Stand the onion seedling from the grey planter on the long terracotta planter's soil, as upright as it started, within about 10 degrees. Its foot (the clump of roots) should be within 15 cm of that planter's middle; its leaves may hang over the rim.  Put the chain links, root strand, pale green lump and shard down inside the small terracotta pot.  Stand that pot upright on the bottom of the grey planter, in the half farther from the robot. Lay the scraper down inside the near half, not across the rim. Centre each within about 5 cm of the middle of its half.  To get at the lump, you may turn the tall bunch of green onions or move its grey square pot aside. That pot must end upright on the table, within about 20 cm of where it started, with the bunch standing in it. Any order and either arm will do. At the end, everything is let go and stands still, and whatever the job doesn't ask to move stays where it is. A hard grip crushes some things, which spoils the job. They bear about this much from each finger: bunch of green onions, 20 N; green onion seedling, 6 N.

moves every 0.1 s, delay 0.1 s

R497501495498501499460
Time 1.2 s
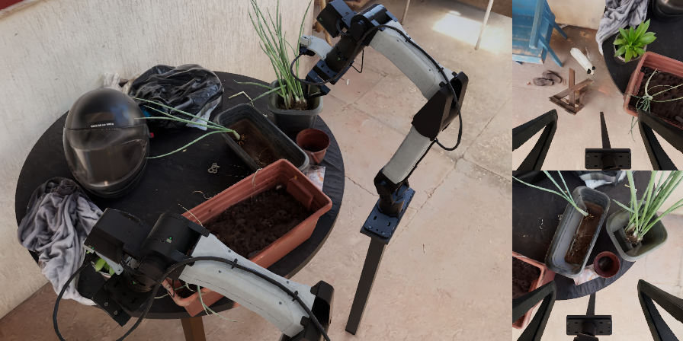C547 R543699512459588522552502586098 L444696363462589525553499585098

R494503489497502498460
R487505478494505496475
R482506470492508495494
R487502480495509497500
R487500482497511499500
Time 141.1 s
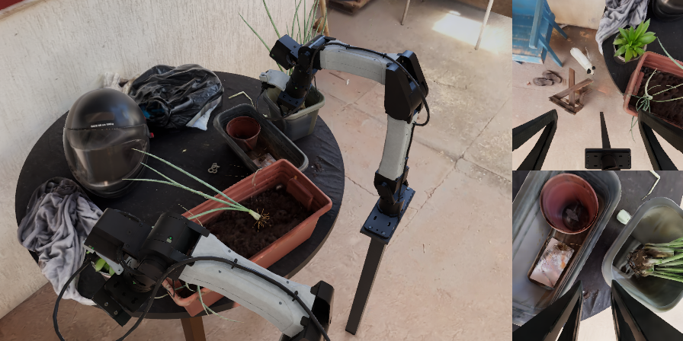C547 R525731528474594524537487592035 L444696363462589525553499585098

R510499505505486500500
R510502501502491499500
R508503500500495499500
R508505500498497499500
R508507501497499499500
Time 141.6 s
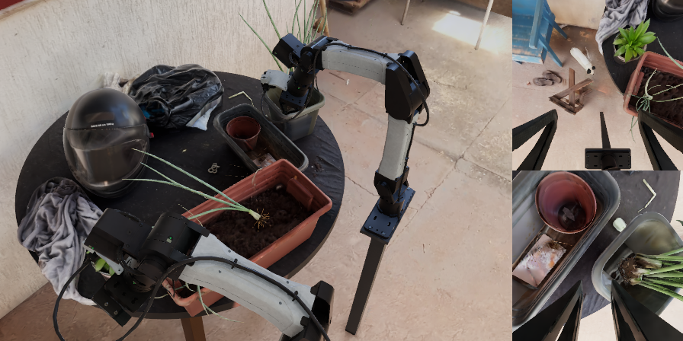C547 R526732531473593526528482594035 L444696363462589525553499585098

R506510502496499498500
R505512501496499498500
R504511501496499498500
R504506500497499499500
R504504500
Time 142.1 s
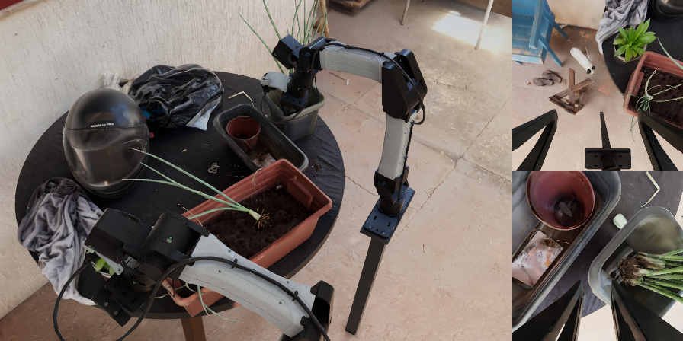C547 R526735532476594524527483595035 L444696363462589525553499585098

R504502499
R504501499
R504501499
R504501499
R503501498
R502501497
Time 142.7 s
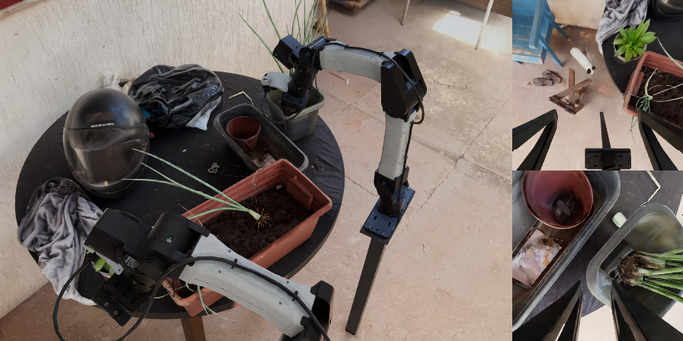C547 R527735533476594524527483595035 L444696363462589525553499585098

R501501497
R501501498
hold
hold
hold
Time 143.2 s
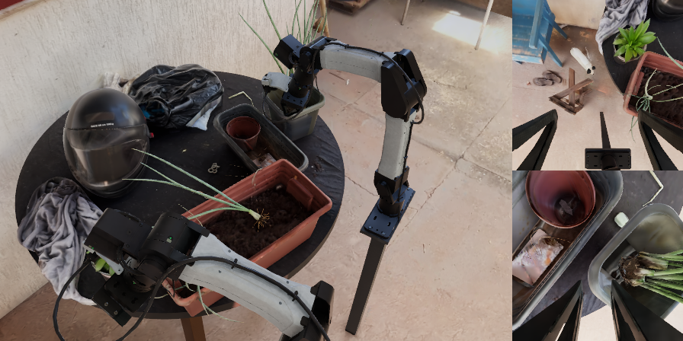C547 R527735532475594522526485595035 L444696363462589525553499585098

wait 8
R500503500499500500500
R499508500498500499500
R498512501498500498500
R497515501497500497500
R497517501496500496500
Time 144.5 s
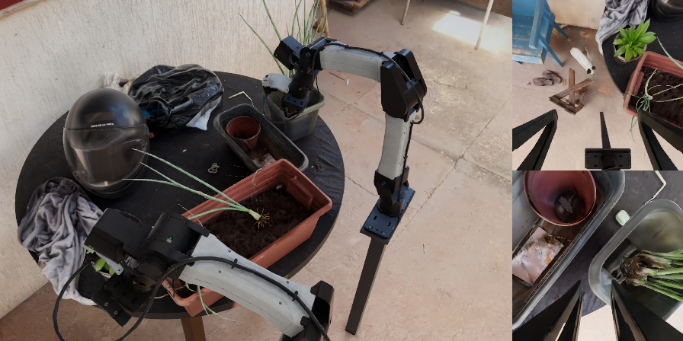C547 R527736532476595521526486595035 L444696363462589525553499585098

R497515501497499497500
R496512502498499498500
R496511502498499498500
R496513502497499497500
R495514503497499497500
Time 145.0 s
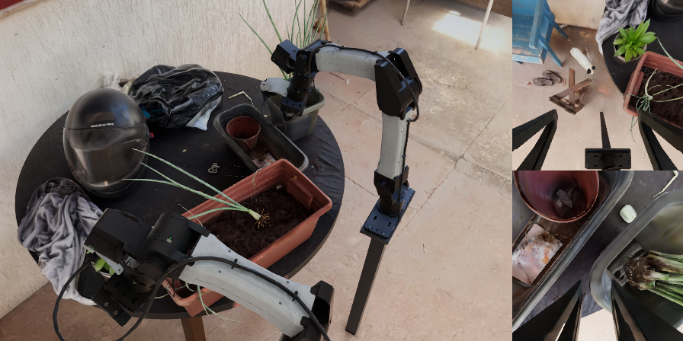C547 R527741532480596518526488596035 L444696363462589525553499585098

R495509503498499498494
R495504503499499500494
R495501503500499500488
R495500503500499501488
R494500502500499501488
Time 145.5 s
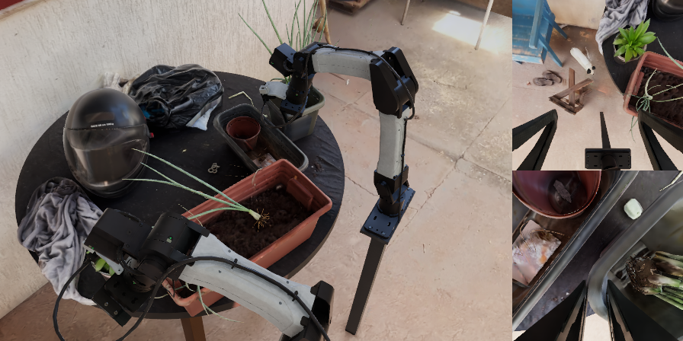C547 R528743532482597516526489596020 L444696363462589525553499585098

R494500502500499501489
R494501502500499501491
R494500502500499501492
R495501501500499501495
R496501501500500501495
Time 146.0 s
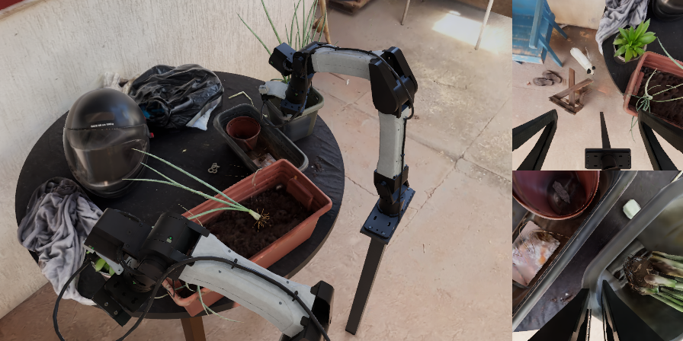C547 R527743533482597516526489596015 L444696363462589525553499585098

R497501500500500500504
R498501500
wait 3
R498500499500502500500
R498501499500504500500
R497500499500509500500
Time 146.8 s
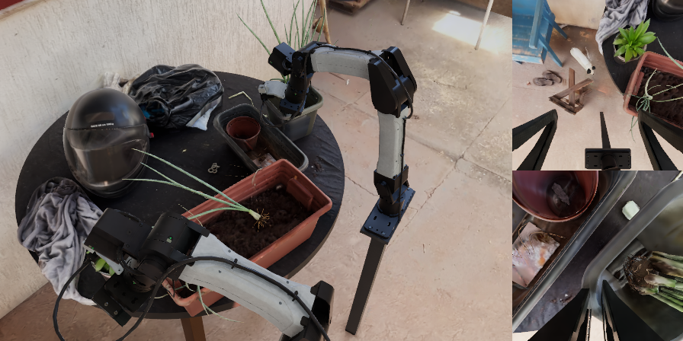C547 R527743533482597516526489596015 L444696363462589525553499585098

R496501498500514500500
R496500498499520500500
R496500498499525500500
R497500498499529500500
R499501498499531500500
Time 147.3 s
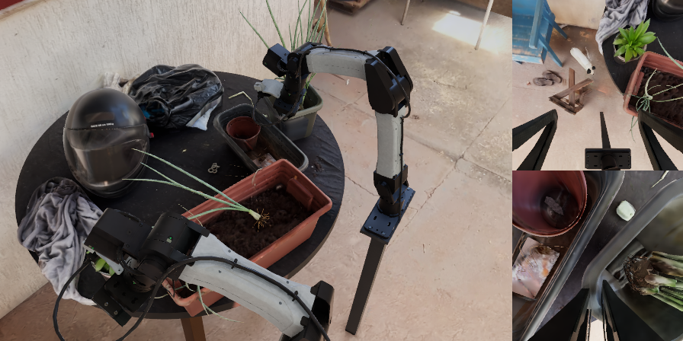C547 R524743533484597520541489590015 L444696363462589525553499585098

R502500500499532500500
R503500501499533500500
R505500501499534499500
R506500502499534499500
R509500504500535499500
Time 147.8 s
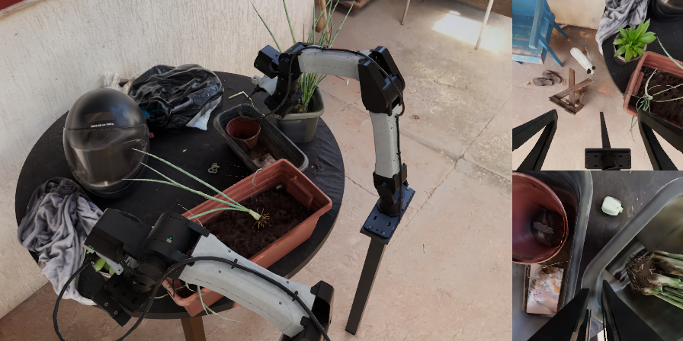C547 R522743533490597523572490569015 L444696363462589525553499585098

R511500506500535499500
R512500507500533498500
R512500508500532498500
R513500507501528498500
R513500506501525498500
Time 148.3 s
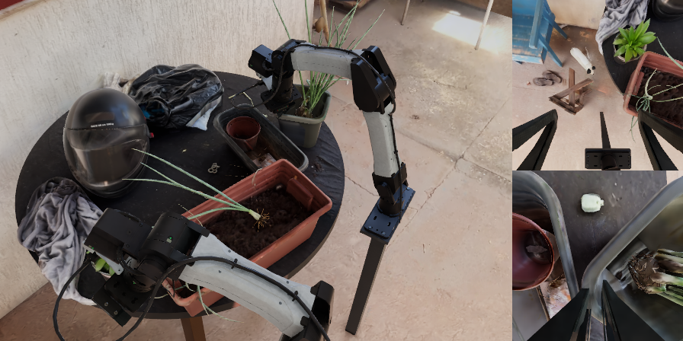C547 R522743535498597524590492542015 L444696363462589525553499585098

R513500504501518498500
R511500503501513498500
R511501502501509498520
R510501502500507498520
R511500502500506497512
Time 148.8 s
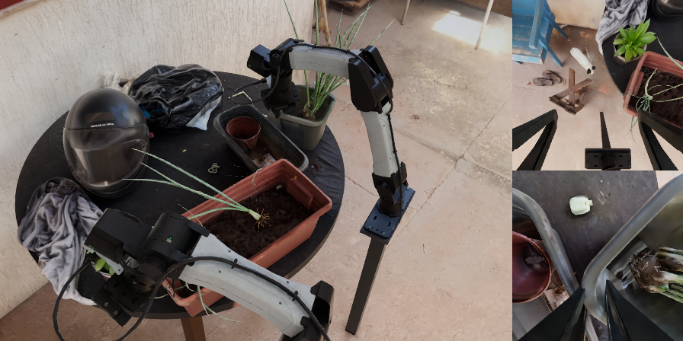C547 R523744535500597523595493531033 L444696363462589525553499585098

R511498502501505497500
R508497504502504498500
R506497504503502498500
R505497503502501498500
R504497502
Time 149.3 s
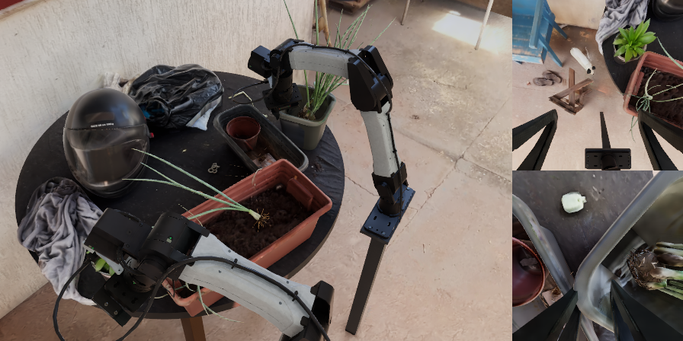C547 R525744535503597523596491527034 L444696363462589525553499585098

R502497502
R501498502
R500498501
R500498501
R500498501
R500498501
R500498501
R500498501
R500498501
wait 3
R500498500501500501494
R500498500501500501494
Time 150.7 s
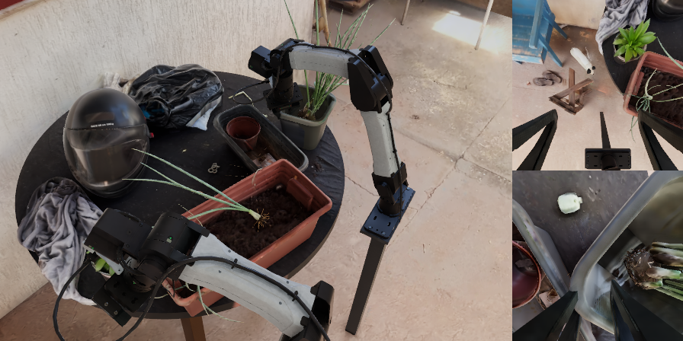C547 R525744535504597523596489526032 L444696363462589525553499585098

R500499499500500500488
R501499499500500500488
R500499500500500501488
R500499500500500501490
R500499499500500500492
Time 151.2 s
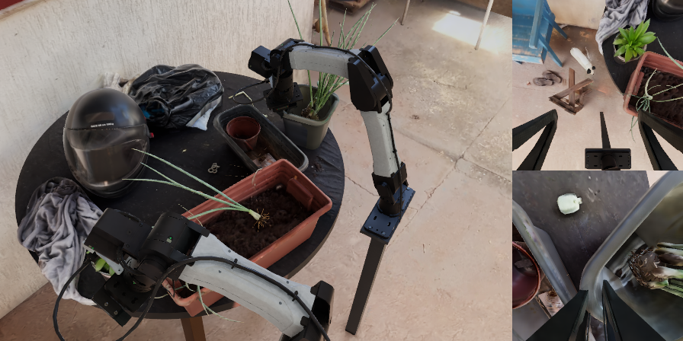C547 R526744535505597524596489526016 L444696363462589525553499585098

R499499497499500501492
R498500496499500502492
R498500497499500502504
R498501496
R501501493
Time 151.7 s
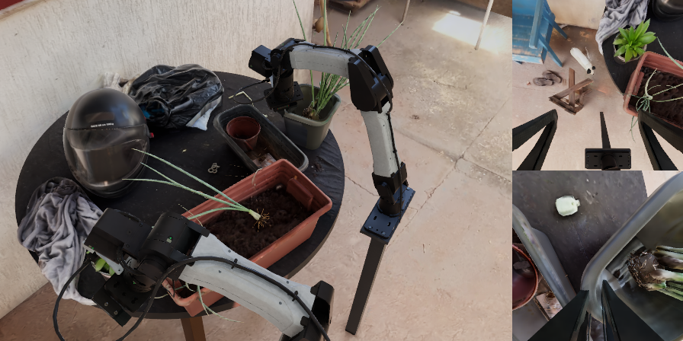C547 R526744536505597525596488527014 L444696363462589525553499585098

R504501491
R508501489
R509503488
R509504488
R508505489
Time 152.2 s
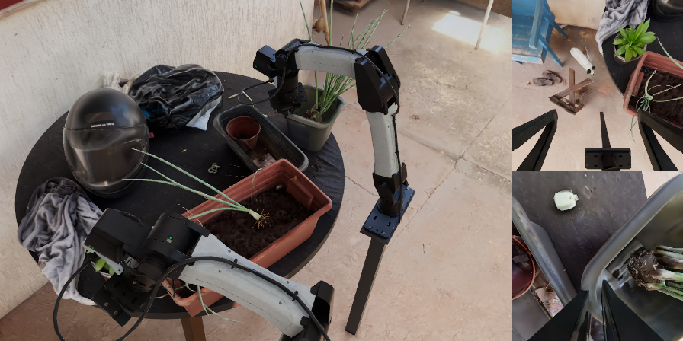C547 R529742532503597525596490527014 L444696363462589525553499585098

R507505492
R502505494
R497506496
R494505496
R491505496
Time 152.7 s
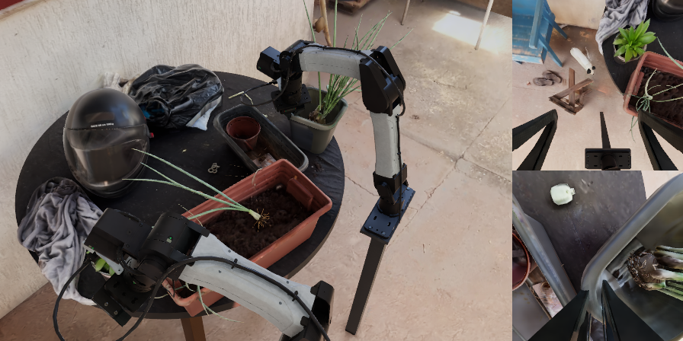C547 R530742531503597525596491526014 L444696363462589525553499585098

R491505496
R492505498
R493505499499500499521
R494505500499500499521
R494505500499499498512
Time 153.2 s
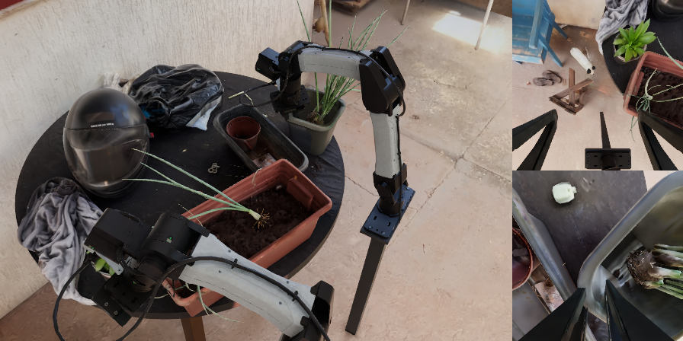C547 R530742530502597524596491525034 L444696363462589525553499585098

R494505501
R495506501
R498507500
R499504500
R499501501
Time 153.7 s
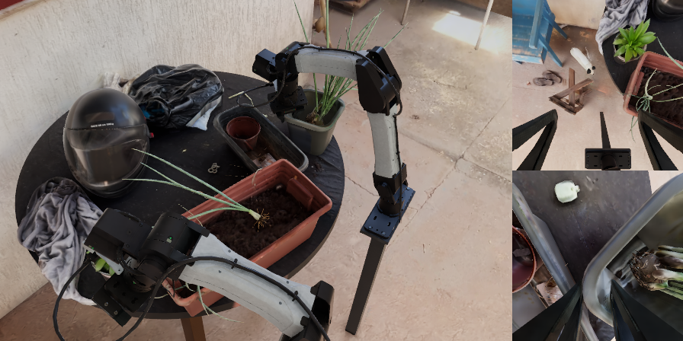C547 R528743530503597523596490526034 L444696363462589525553499585098

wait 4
R500494500502500501500
R498488500503499503500
R496481499504499505500
R495474499506499507500
R493468500506500509500
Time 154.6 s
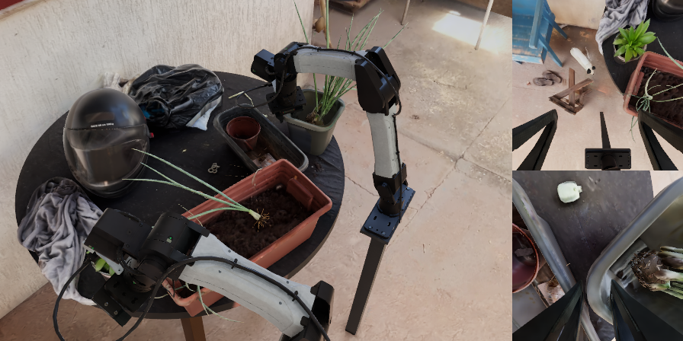C547 R527743530502597524596491527034 L444696363462589525553499585098

R491464501507501510500
R485466505505506510500
R480470508502511509500
R472476515499518509500
R466489519496522508500
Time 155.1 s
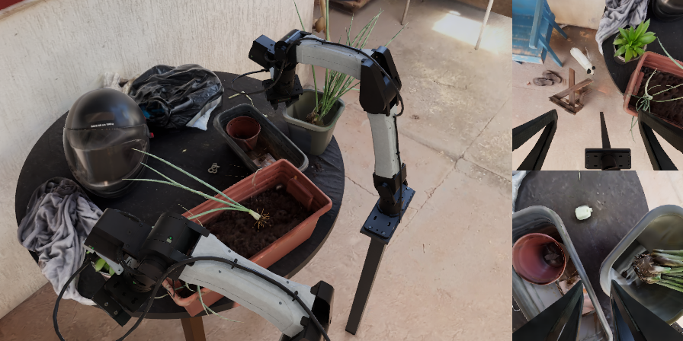C547 R520730533495595530598499519034 L444696363462589525553499585098

R475500512495517506500
R480504510495519507520
R483502511495521509520
R482505516494525510509
R485511516493526510500
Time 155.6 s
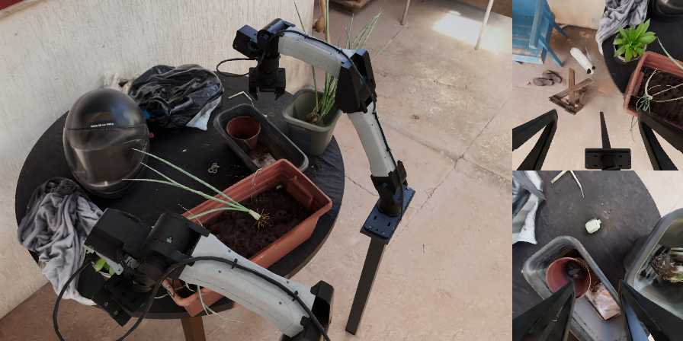C547 R509730538495596527600507495053 L444696363462589525553499585098

R489516518492528510500
R492517519492528510500
R494519519492529510500
R495520518492528510500
R497527520492528509500
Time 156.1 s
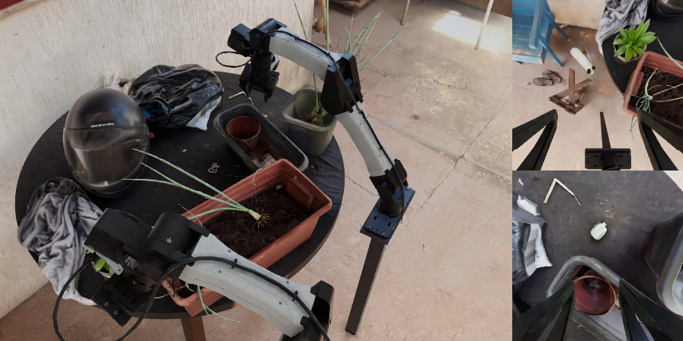C547 R505737545493597521591515462053 L444696363462589525553499585098

R498531525493527509500
R499527521494521508500
R504529520494518507500
R506532519494517506500
R510539516493516504500
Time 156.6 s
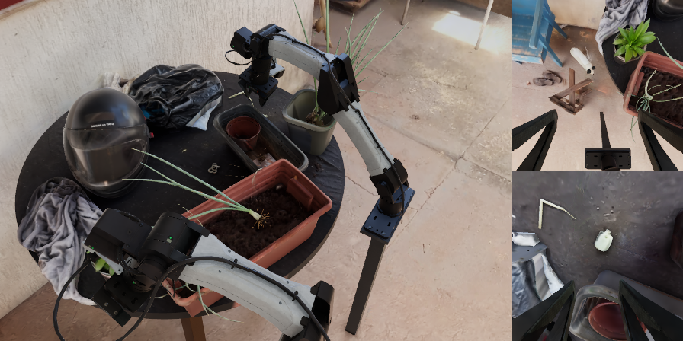C547 R503746553489597520578521441053 L444696363462589525553499585098

R510533510493512502500
R510532505492510501500
R508529505493509502500
R508529506494509502500
R509526503494507500500
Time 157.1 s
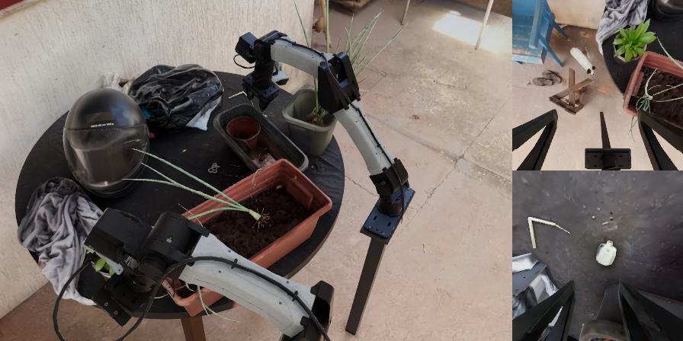C547 R504754558487597519568522430053 L444696363462589525553499585098

R509525500494505499500
R507523499494503499500
R507522499495502499500
R507522499495501498500
R507521499495501498500
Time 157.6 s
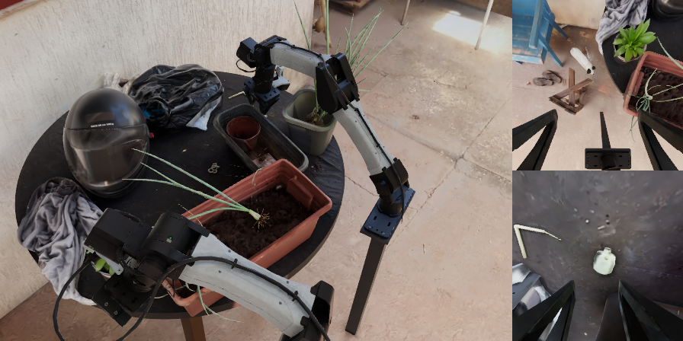C547 R505760559488598517565520427053 L444696363462589525553499585098

R507521499495502498500
R507519500495502499500
R507514500496501499500
R506510501497501500500
R506508501497501500500
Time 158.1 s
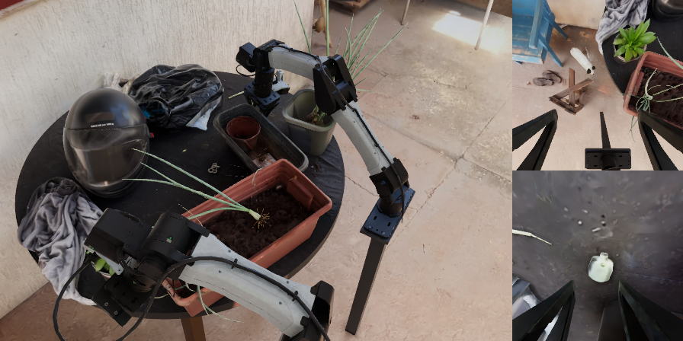C547 R505764559491599514565517426053 L444696363462589525553499585098

R506508500497501500500
R505508501497502500500
R505508501497502500500
R505507500
R503504499
R501502498
R501502498
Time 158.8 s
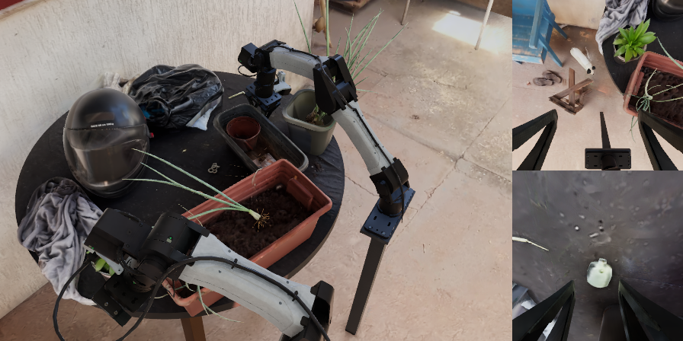C547 R506765559490599512564516425053 L444696363462589525553499585098

R501502498
R501502498
hold
hold
hold
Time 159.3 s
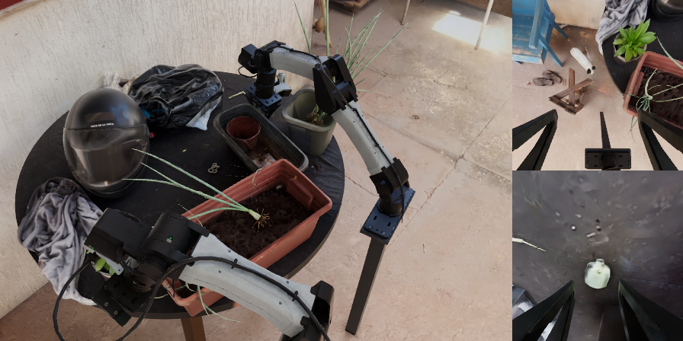C547 R507766559491599512564515425053 L444696363462589525553499585098

hold
R500502500500501500500
R500505501499503500500
R500507502499505500500
R499509502499506500500
R499510503499507500500
R499507503499505500500
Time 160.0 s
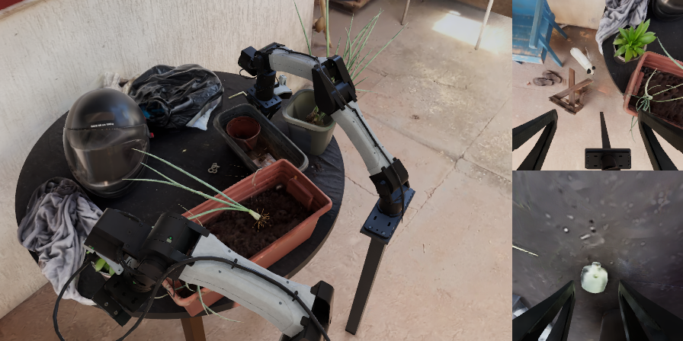C547 R507769558493599510560512421053 L444696363462589525553499585098

R498506504500505501500
R497505505500506501500
R497505505500507501500
R497504505500505501500
R497502505501503501500
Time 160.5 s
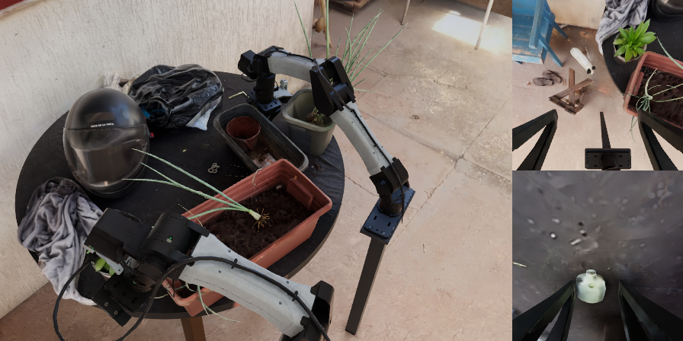C547 R507771558494599509555511417053 L444696363462589525553499585098

R497502505
R497502505501501501495
R497502505501501501495
R497502505501501501494
R497502504501500501494
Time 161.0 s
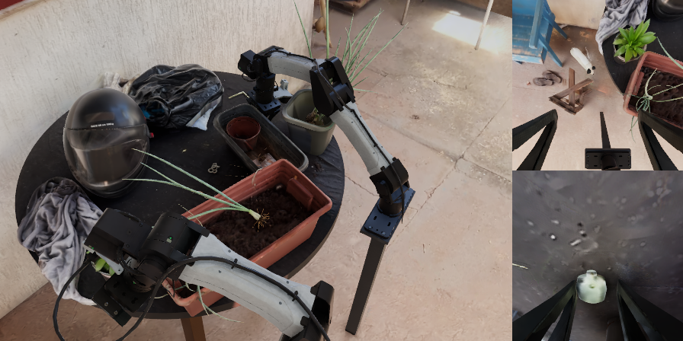C547 R507771558494599509554511416048 L444696363462589525553499585098

R498501504501500501494
R499502503500500500494
R499501502500500500494
R500501501500500500494
R501501499500500500494
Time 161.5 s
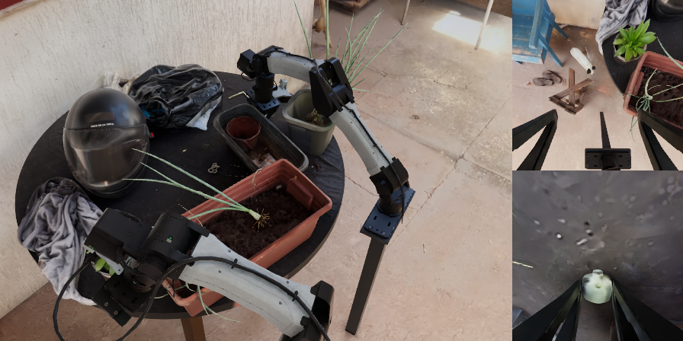C547 R506771559493599510554512416037 L444696363462589525553499585098

R501501499500500500494
R502501499499500499494
R503502498499500499494
R502501499499500499494
R502501499499500499494
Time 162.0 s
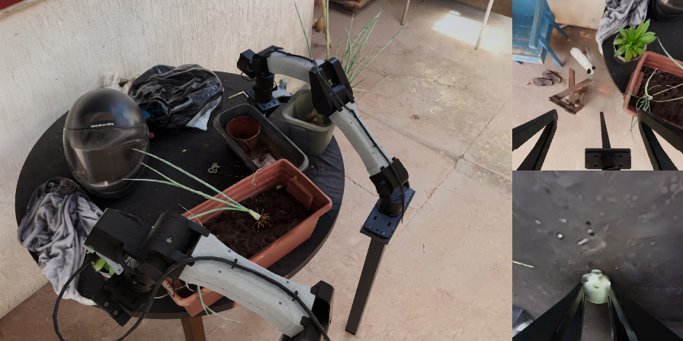C547 R506771560492599510554512416029 L444696363462589525553499585098

R501501499500500499495
R501501500500500500495
R501501500500500500507
R502501499
R502501499
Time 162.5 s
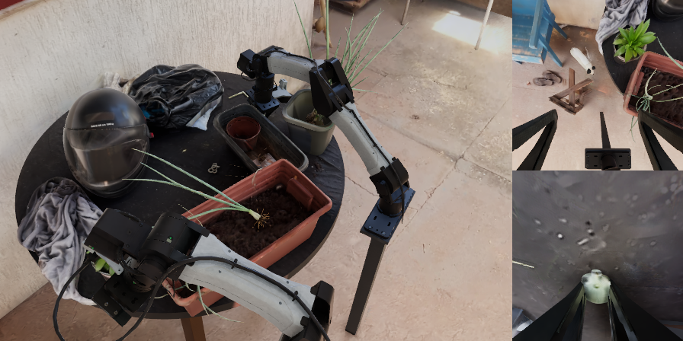C547 R506771560492599510554512416029 L444696363462589525553499585098

R502501499
R502501499
R502501499
R502501499
R502501499
R502501499
R502501498
R502501499
R502501499
R502501499
R503496499
R505490499501500500500
R505484500
R506477500502501501500
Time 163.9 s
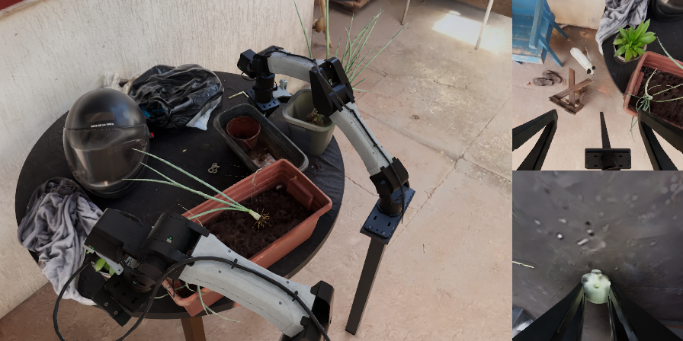C547 R506771559492599509553512416029 L444696363462589525553499585098

R503468502505501503500
R500458505507501505500
R491441510511500509500
R484424514515500513500
R484428514515500512500
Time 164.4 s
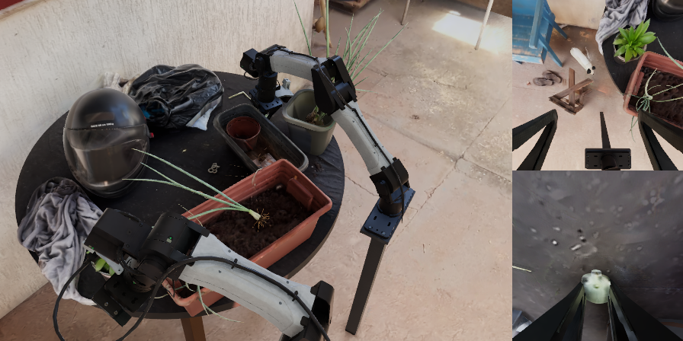C547 R508769559492599509553512416029 L444696363462589525553499585098

R479414515518500516500
R481427512516500513500
R476415512519500516500
R479425511516500514500
R475425499516498513500
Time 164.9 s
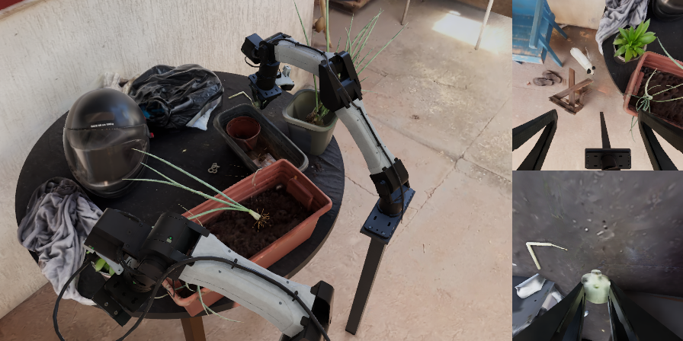C547 R505755563483597520550526417029 L444696363462589525553499585098

R471426486515496512500
R474435485513496511500
R477449475507494505500
R482466468501493500500
R481473465499492498500
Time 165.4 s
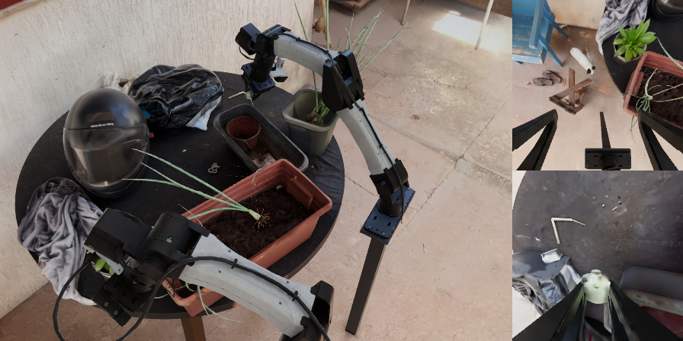C547 R499745557478595523553531421029 L444696363462589525553499585098

R476482465499491498500
R477494463497491496500
R479500463497491496500
R481495475499494499500
R484490476501495501500
